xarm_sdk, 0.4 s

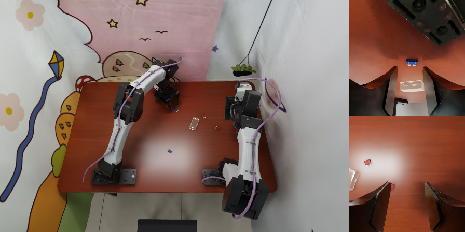R 267 -292 146, 75 0 -66, 0 -100 0, 54. L 365 -13 30, -11 -9 -99, 71 -71 -2, 39. Camera -179 -43 970, 46 2 -89, 1 -100 -2
right.set_servo_cartesian([267.3, -292.1, 146.3, 179.7, -48.6, 0.1])
right.set_gripper_position(526)
left.set_servo_cartesian([364.9, -12.8, 30.3, -179.0, 8.3, 45.2])
left.set_gripper_position(385)

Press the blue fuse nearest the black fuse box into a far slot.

right.set_servo_cartesian([267.3, -292.1, 146.3, 179.6, -48.6, 0.1])
right.set_gripper_position(525)
left.set_servo_cartesian([365.7, -19.1, 19.7, -179.8, 8.0, 44.5])
left.set_gripper_position(387)
